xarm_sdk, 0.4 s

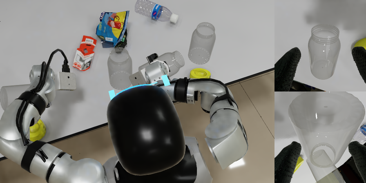R 382 -142 63, 56 -30 -78, 83 23 51, 71. L 374 224 106, 41 14 -90, -91 15 -39, 73. Camera -213 107 967, 50 -15 -85, -28 -96 0
right.set_servo_cartesian([381.6, -142.0, 62.9, 146.8, 22.0, 91.6])
right.set_gripper_position(814)
left.set_servo_cartesian([373.9, 223.8, 106.1, -156.9, 10.7, -95.0])
left.set_gripper_position(842)

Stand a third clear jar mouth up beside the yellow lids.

right.set_servo_cartesian([371.4, -135.4, 61.0, 146.0, 21.7, 90.0])
right.set_gripper_position(850)
left.set_servo_cartesian([374.0, 223.8, 106.1, -156.8, 10.7, -95.0])
left.set_gripper_position(850)
